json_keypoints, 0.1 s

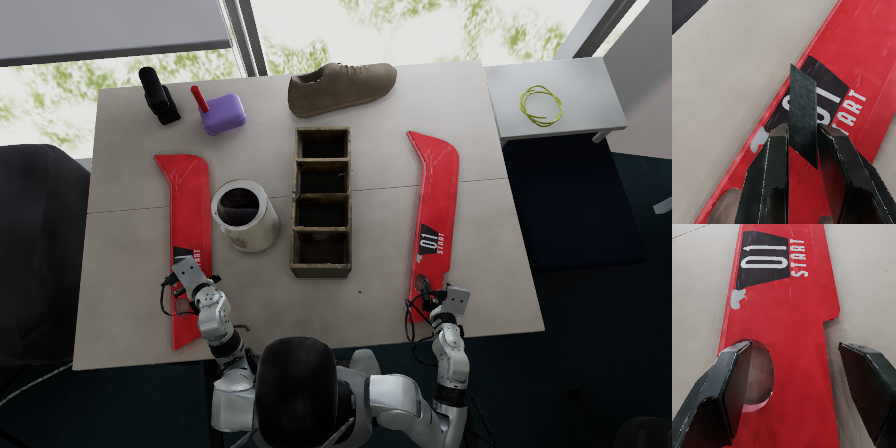R 238 -299 41, 86 -8 -50, -21 -95 -22, 54. L 294 311 67, 60 58 -55, 59 -79 -19, 16. Camera 47 -48 1059, 34 -1 -94, -5 -100 -1
{"right": {"points": [134.4, -290.0, 101.2, 245.6, -264.2, 48.9, 229.9, -334.5, 33.0]}, "left": {"points": [221.9, 241.2, 132.5, 304.8, 296.7, 63.4, 283.5, 325.3, 70.4]}}

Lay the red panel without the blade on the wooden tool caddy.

{"right": {"points": [139.6, -290.2, 84.4, 250.8, -263.9, 32.2, 235.1, -334.8, 15.9]}, "left": {"points": [221.9, 241.1, 132.5, 300.1, 303.1, 65.1, 288.3, 318.9, 69.0]}}
